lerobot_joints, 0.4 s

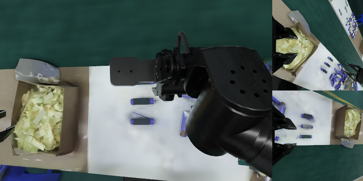R joints -27 -38 58 -116 5 50 56, 362 -40 119, 1 49 -87, 100 4 4, 42. L joints 71 51 39 -131 24 25 -39, 246 352 165, 40 -48 -78, -77 -64 0, 42. Camera 296 -177 708, 6 31 -95, 2 -95 -31
{"right_j1.pos": -27.0, "right_j2.pos": -38.3, "right_j3.pos": 58.4, "right_j4.pos": -115.6, "right_j5.pos": 4.8, "right_j6.pos": 49.6, "right_j7.pos": 55.8, "right_grip.pos": 39, "left_j1.pos": 71.0, "left_j2.pos": 50.6, "left_j3.pos": 38.9, "left_j4.pos": -131.3, "left_j5.pos": 24.3, "left_j6.pos": 25.1, "left_j7.pos": -39.5, "left_grip.pos": 39}

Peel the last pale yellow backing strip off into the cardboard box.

{"done": true}
